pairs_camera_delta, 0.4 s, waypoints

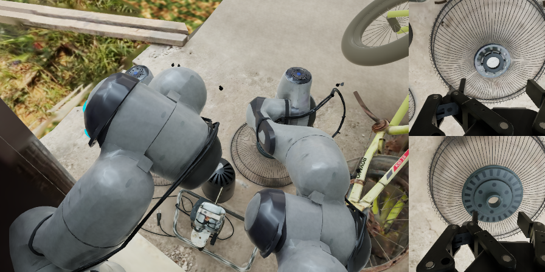R 262 -13 1162, 4 44 90, -88 -41 24, 63. L -162 -19 1152, 6 43 90, -92 -34 22, 88. Camera 1141, 0 -50 -87

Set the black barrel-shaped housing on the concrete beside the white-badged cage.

R: position x=-24 y=+36 z=-37 rotation rx=-7.4 ry=+0.5 rz=+20.2 grip=+5 | L: position x=+22 y=+17 z=-10 rotation rx=-8.8 ry=-9.5 rz=-14.8 grip=+1
